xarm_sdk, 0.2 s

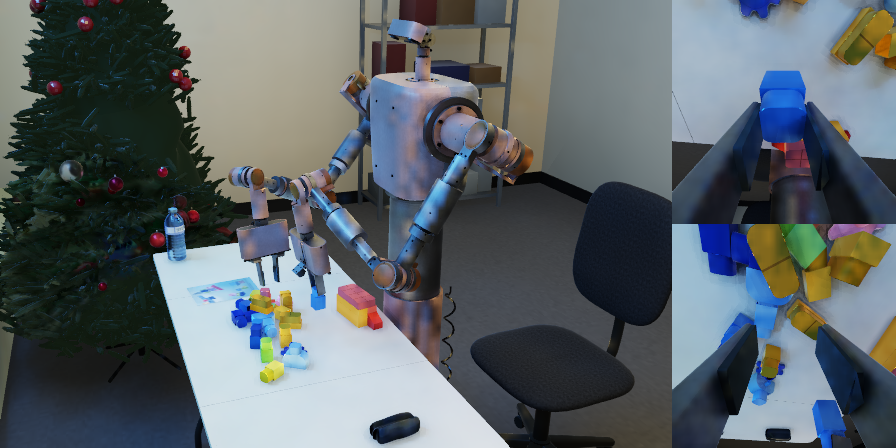R 434 -33 141, -5 17 -98, -97 -24 1, 39. L 335 101 158, -19 -4 -98, 16 -99 1, 25. Camera 863 1675 945, -32 -88 -34, -94 35 0
right.set_servo_cartesian([433.9, -32.8, 141.3, 179.4, 10.5, -76.3])
right.set_gripper_position(421)
left.set_servo_cartesian([335.0, 101.0, 157.6, 179.2, 11.5, 9.0])
left.set_gripper_position(272)

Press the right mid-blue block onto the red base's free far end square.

right.set_servo_cartesian([454.6, -6.1, 127.4, 179.6, 11.4, -92.7])
right.set_gripper_position(417)
left.set_servo_cartesian([275.3, 89.5, 154.4, 179.5, 11.6, 8.4])
left.set_gripper_position(176)
